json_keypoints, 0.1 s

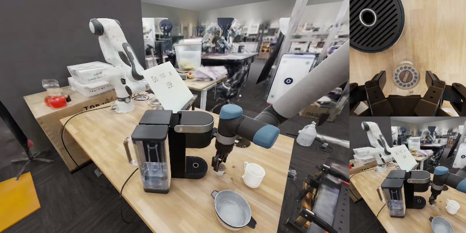R 503 158 60, 1 0 -100, 13 -99 0, 65. Camera 266 594 594, 69 -52 -50, -61 -79 -3
{"arm": {"points": [501.7, 158.3, 180.4, 497.3, 200.6, 60.4, 508.6, 116.2, 60.4]}}

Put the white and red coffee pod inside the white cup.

{"arm": {"points": [499.7, 158.1, 176.8, 494.7, 200.4, 56.8, 506.1, 115.7, 56.9]}}
